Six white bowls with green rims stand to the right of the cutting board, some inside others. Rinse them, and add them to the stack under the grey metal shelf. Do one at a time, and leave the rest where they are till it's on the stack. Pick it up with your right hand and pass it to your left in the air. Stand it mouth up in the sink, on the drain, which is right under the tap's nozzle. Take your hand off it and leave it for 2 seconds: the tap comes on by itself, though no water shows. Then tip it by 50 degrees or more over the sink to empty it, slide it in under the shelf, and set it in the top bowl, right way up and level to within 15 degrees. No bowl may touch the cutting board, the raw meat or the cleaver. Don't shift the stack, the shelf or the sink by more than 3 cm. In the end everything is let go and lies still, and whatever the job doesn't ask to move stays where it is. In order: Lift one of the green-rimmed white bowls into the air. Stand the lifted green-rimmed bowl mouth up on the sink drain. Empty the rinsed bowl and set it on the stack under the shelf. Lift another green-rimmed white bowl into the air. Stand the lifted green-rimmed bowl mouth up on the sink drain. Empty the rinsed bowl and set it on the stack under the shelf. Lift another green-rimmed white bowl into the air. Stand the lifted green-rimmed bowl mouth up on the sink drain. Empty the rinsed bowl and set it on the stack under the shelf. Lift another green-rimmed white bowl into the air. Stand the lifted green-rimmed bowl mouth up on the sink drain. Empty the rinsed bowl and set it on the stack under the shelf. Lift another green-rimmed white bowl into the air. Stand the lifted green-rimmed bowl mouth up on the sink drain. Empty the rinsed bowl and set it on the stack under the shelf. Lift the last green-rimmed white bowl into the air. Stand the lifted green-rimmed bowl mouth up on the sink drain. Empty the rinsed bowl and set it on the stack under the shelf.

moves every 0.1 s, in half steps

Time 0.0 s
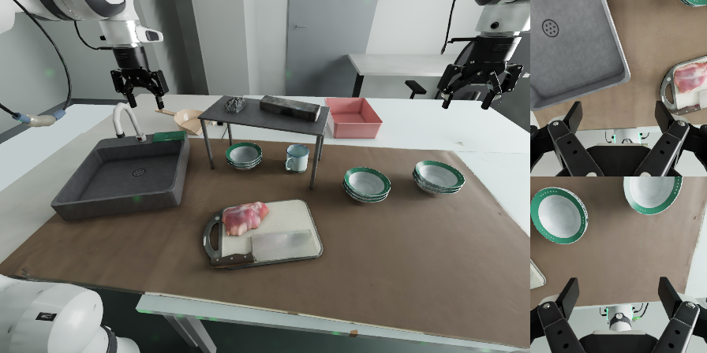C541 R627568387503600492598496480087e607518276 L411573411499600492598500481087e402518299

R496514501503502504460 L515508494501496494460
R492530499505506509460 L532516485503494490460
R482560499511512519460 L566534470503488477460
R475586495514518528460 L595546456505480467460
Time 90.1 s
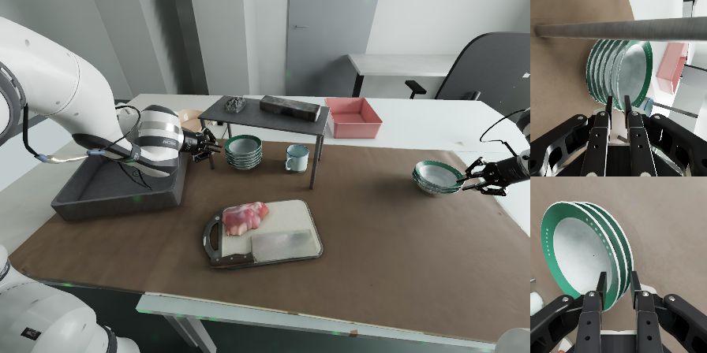C541 R668639393467582546548557434029e622524287 L455621433562557554542418539016e406520305

L499504506
L499504506
L501504506
L501504506
R500500498500502500470 L496500503
R500500498500502500470 L494496499
R500500498500502500471 L491490491
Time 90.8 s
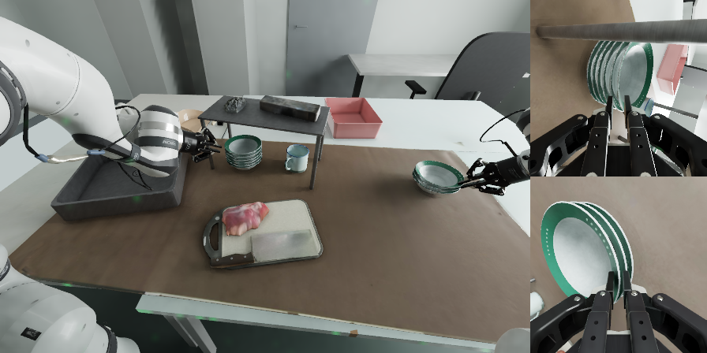C541 R668639393467582546548557434010e622524287 L454622433562557554542418539016e406520305

R500500498500502500487 L488484484
R499502496500500500493 L494478469500504500500
R499502496500500500493 L499474454500506500500
R500486498500500500493 L513470437500510500513
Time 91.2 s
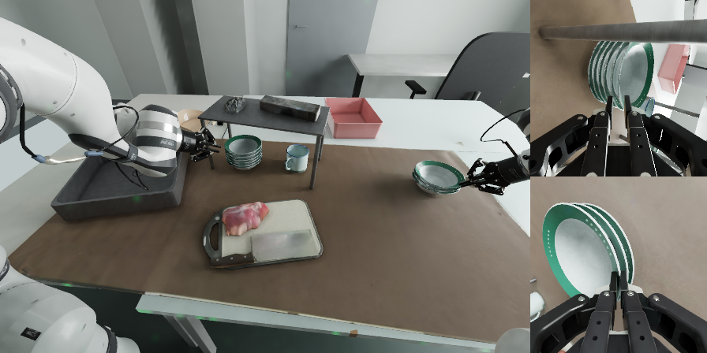C541 R668639393467582547548557434006e622524287 L454621432562558553544419538017e406520303

R500468498 L524470424500514500513
R500438498502500502493 L534470414500516500512
R500412498 L541470407500518500500
R499402496516500514494 L545472403498518500500
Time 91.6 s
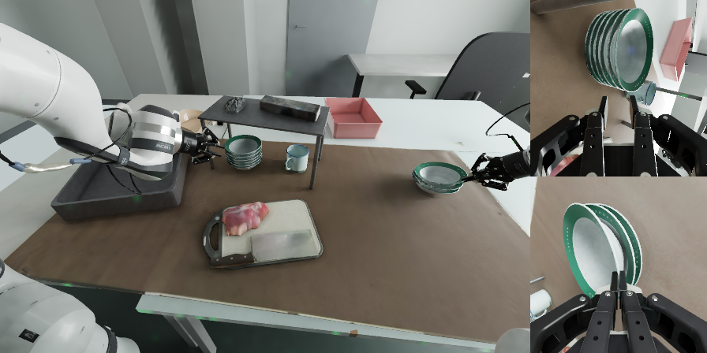C541 R668632393466580549547560435004e621523284 L459618423565559548547419535030e405518297

R499402496532500524495 L544472401498518502500
R470412490541498533495 L542472401498518502500
R441424480547494532495 L542472401500518502500
R391448469533488522495 L540474401500518502500
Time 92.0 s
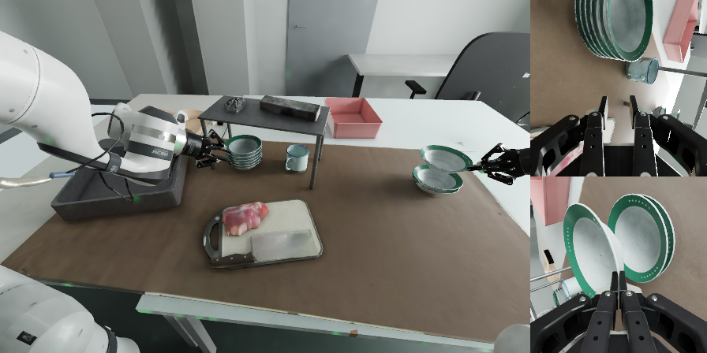C541 R663619392454563562536577448004e620520277 L466616412568560542551420532030e403517290

R351466461520486511495 L541474403500518502500
R322474457510486503495 L541474403500520502500
R308476457506486499495 L541474403500520502500
R310478454506486497495 L539476404500518502500
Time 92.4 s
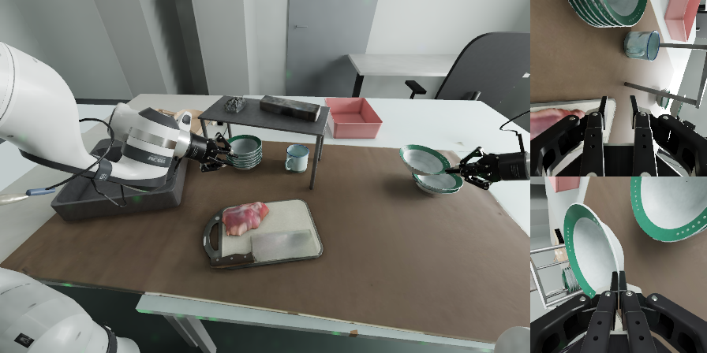C541 R638617386446558561536582455004e613516266 L474613401571561534555421527030e402516283

R315480452505488495495 L537476406500518502500
R323482450505488495495 L533478408500516502500
R325484450503490495495 L530478415500516502500
R326484452504490497495 L525480422500514502500
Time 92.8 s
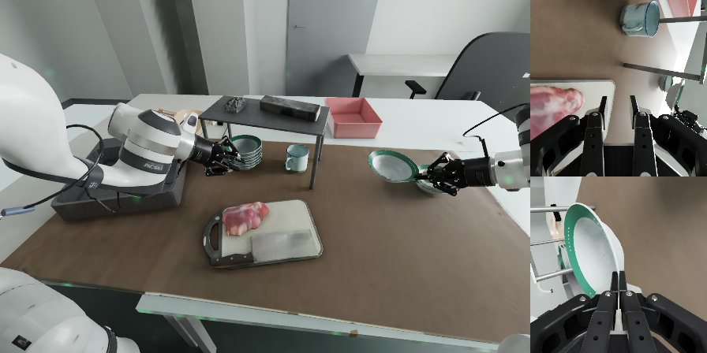C541 R610617379442558557540582459004e605515253 L480611391573562528558422523030e400516277

R326482454504490497495 L522482428500514502500
R328480456502490498495 L517486437500510502500
R328478458502490500495 L514488443502510502500
R326476466502492500495 L509490450502508502500
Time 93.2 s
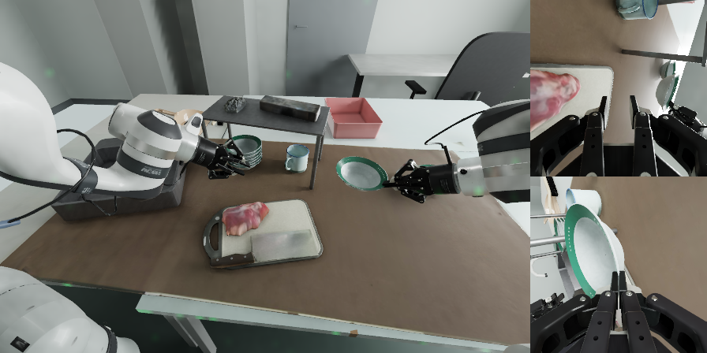C541 R583617372438558553544582462004e600515243 L484610385574563524559422520030e399516273

R324476472502492500495 L506490457502506502500
R322476487502490500496 L501490465
R318476502502490500496 L496492472
R320476524502490502496 L495494477
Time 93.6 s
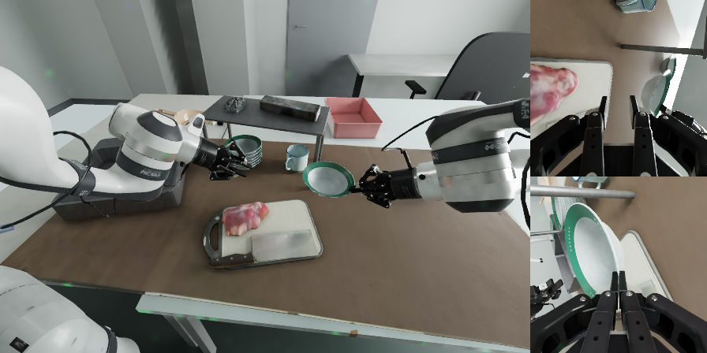C541 R556616367435558549547581465004e598516239 L485609382575563523560422519030e398517271

R317476546500490502496 L493494479
R325480563500490502496 L493494479
R335490574498492502496 L493494479
R365496572497494505496 L493494481
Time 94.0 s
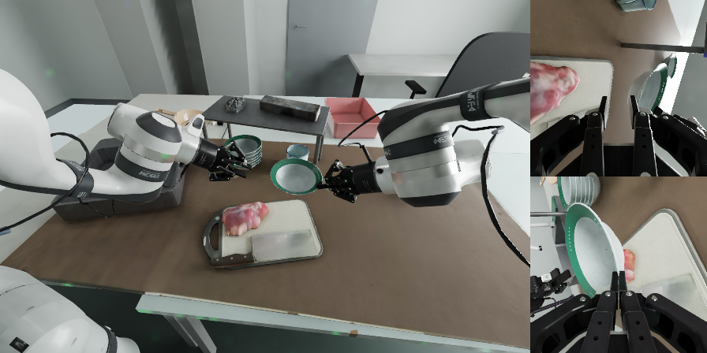C541 R533613370433558546550581470004e596515245 L485609381574563523560422519030e398517270

R390500566497496505496 L494494487
R429498555497498505496 L493496493
R454494543 L496500501
R470488533 L497502505
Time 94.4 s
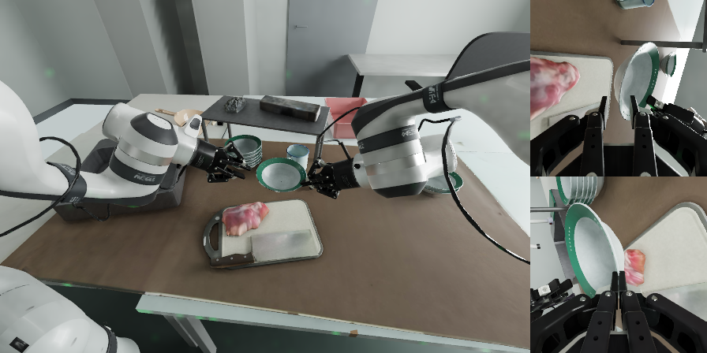C541 R525615374432559544550581469004e595515255 L484608379574563523560422518030e397517267

R475486526 L499504506
R477484523 L501502506
R479484523 L501502506
R481488521 L503502506
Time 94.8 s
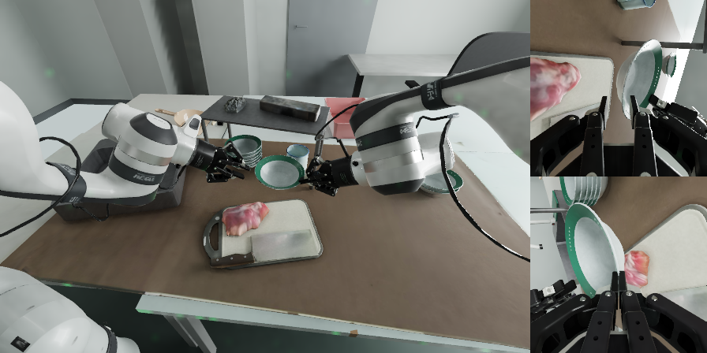C541 R523613376432558545549581470004e595515256 L484608379574563523560422518030e397517267

R486496514 L503502506
R491502509 L503502506
R497506505 L503502506
L503502506
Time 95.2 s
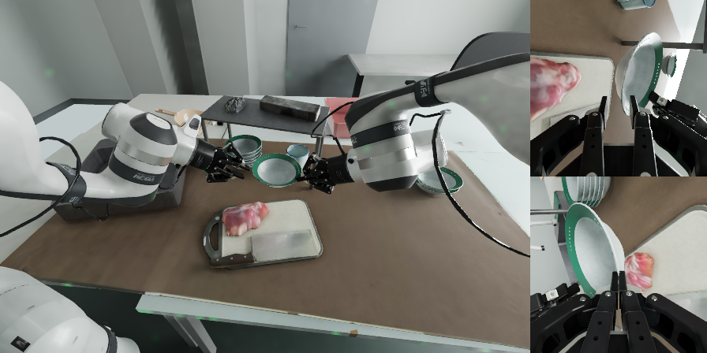C541 R522614378432558544549582469004e595515259 L484608379574563523560422518030e397517267

L503502506
R503496495 L503502506
R503496495 L503502506
R503496495 L503502504
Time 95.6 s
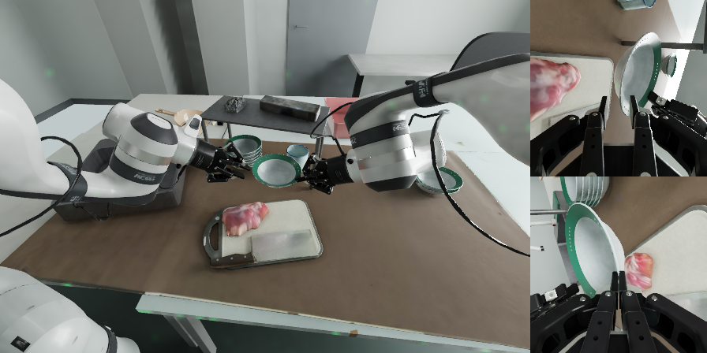C541 R522614378432558544549582469004e594515259 L484608379574563523560422519030e397517268

R503496495
R503496495
R503496495
R503496495
R503496495
R503496495 L509506505503500504500
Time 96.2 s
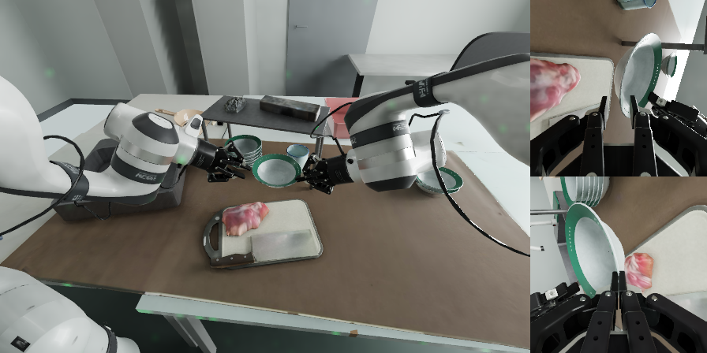C541 R522614378432558544549582469004e594515259 L485609380574563523560422519030e398517269

R503496495 L520514509505500507500
R503498495 L530522514507500509500
R503500495 L535530521510500513500
R503502495 L533528520509500509500
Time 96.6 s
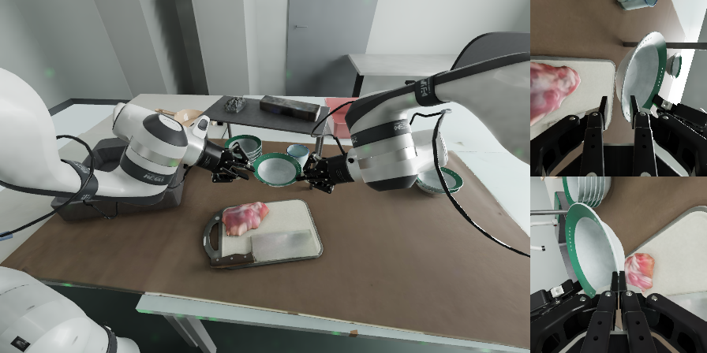C541 R522613378432558545549582469004e595515258 L488611381572565523563424516030e400517271

R501502496 L529526518507498505500
L520516513
L513508508
L509500505
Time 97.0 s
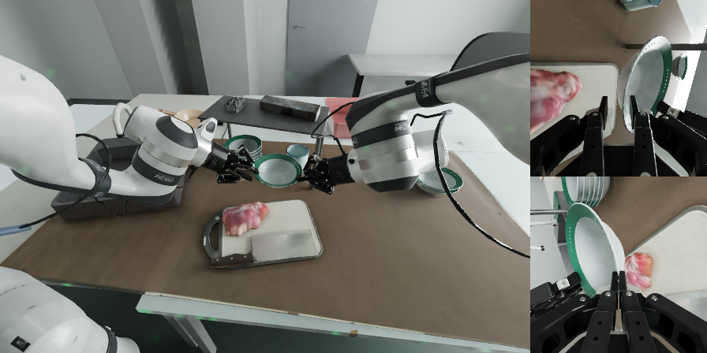C541 R522613377432558545549582469004e595515258 L490614382570567523566426515030e402516275

L508498503
L508496501504496497470
L506496501504496497470
L506498499502498498473
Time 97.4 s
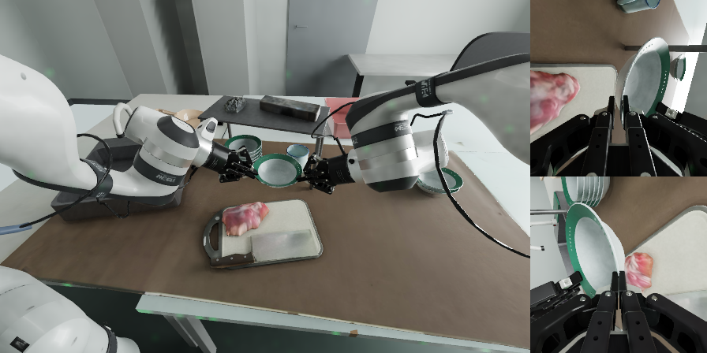C541 R522613377432558545549582469004e595515258 L491613383571566525565425515009e402516275

L504500497502498498488
L502502498500500500495
L500502498500500500495
R498500500500500502526 L500502498500500500495
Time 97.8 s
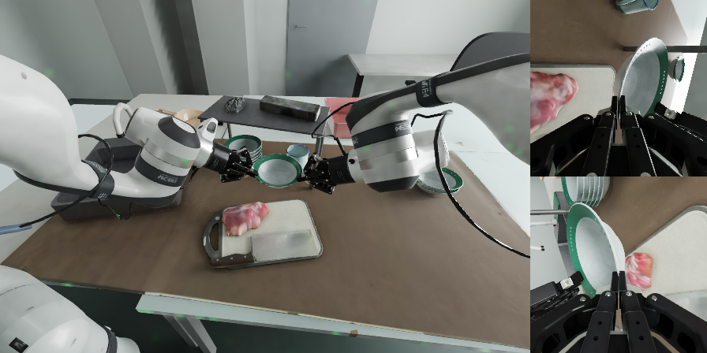C541 R522613377432558545549582469004e595515258 L491613383571566526564425515006e402516276

R498500500500500502526
R498500500500500502526
R500500500500500500514
R511494494 L477498507500496498495
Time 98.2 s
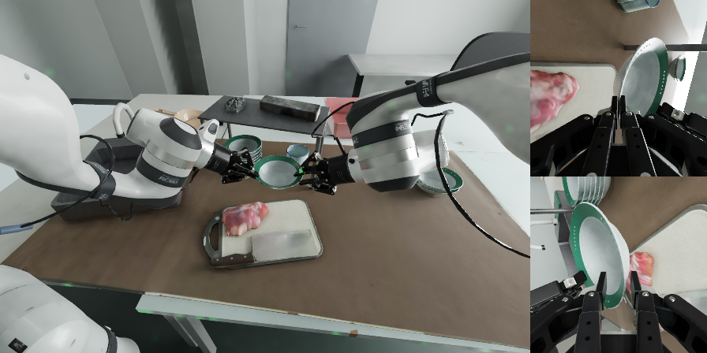C541 R522613377431558545549582469030e595515257 L491614383571566526565425515006e402516276

R521486489 L459496512
R532478481 L422498521500490498495
R539476474 L394498525500486498495
R549484477500500498500 L359496530499480496495
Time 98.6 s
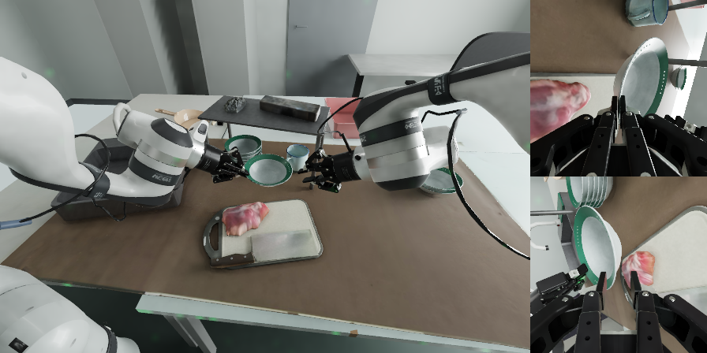C541 R525610376431557545548582469030e596515254 L481616388569566530564425520006e401516276

R556496482497502496500 L335492532499478496495
R583508490497504494500 L320488530499478494495
R607516499495506493500 L318486528499478494495
R640522504493508491500 L320486526499480496495
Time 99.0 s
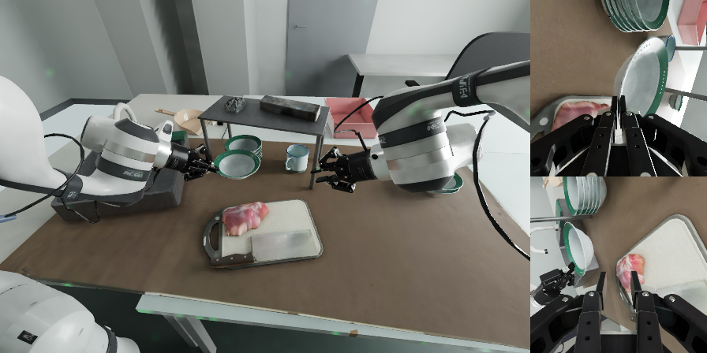C541 R536609375433559546548581467030e597515248 L455617396565565540558424529006e397516273

R663522507493510491500 L322488525499480496495
R675522507490512489500 L324490525499480496495
R678522505490512489500 L326492527499480496495
R676520505490512489500 L326494529497480496495
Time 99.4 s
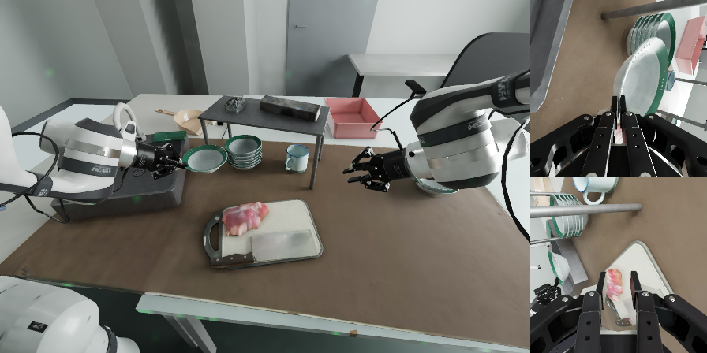C541 R562612378439564547550577460030e599515246 L428618402560564549552423537006e395517272

R675520505492512489500 L329496530497482496495
R675522507492512489500 L328498539497482496495
R675522507492512489500 L327502547497480496495
R675524509490512489500 L327510551496480499495
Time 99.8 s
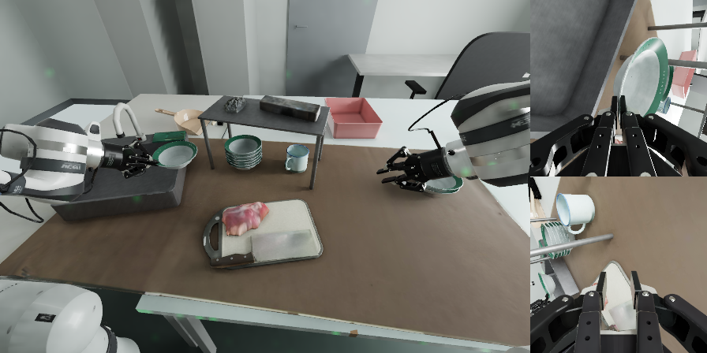C541 R588614378445568549550573454030e601515246 L401618408554562557545422543006e394517275

R676526513491512491500 L330516553494482499495
R677526521491512491500 L338526553494484499495
R678530529488510490500 L344534555494484499495
R681534535488510490500 L356550555494486499495
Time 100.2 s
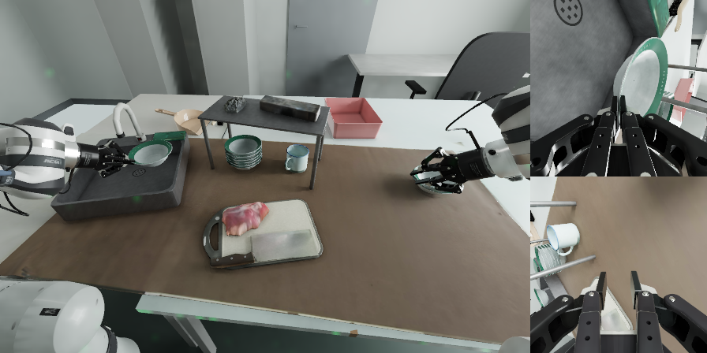C541 R613616377452572550549570448030e603515249 L377621414547563562540422549006e392517287

R683538539488510490500 L367560557495486497495
R686540540486510490500 L381568557497486496495
R687540538486510490500 L389576558497488496495
R689540538486510490500 L412580551496492499495
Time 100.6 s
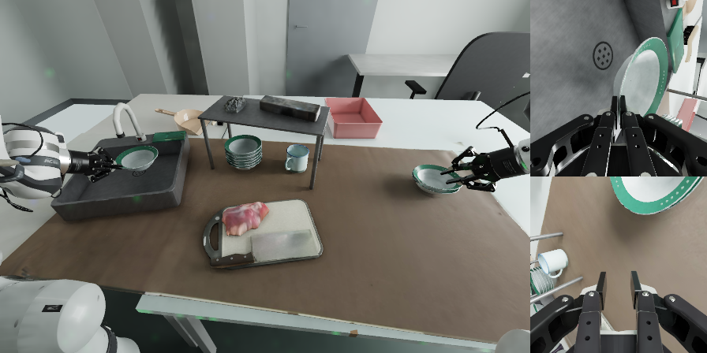C541 R639618380458576550549565441030e608515259 L359632421540565565536424554006e390520303

R689540536488510490500 L432580546494496501495
R681550539488508490500 L458562534494498499495
R671558540489508492500 L475544526
R632578544489504493500 L488524516
